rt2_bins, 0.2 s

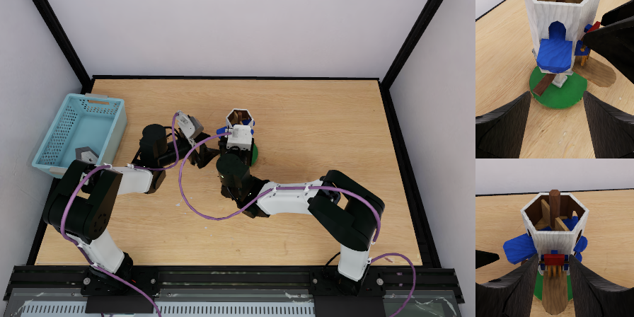R 362 -8 182, 100 -8 -5, -8 -100 -2, 34. L 373 68 139, 52 -84 -16, -85 -53 1, 60. Camera -152 0 963, 50 -1 -87, 0 -100 1

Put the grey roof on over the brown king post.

0 127 128 129 128 128 128 156 128 128 128 128 128 128 82
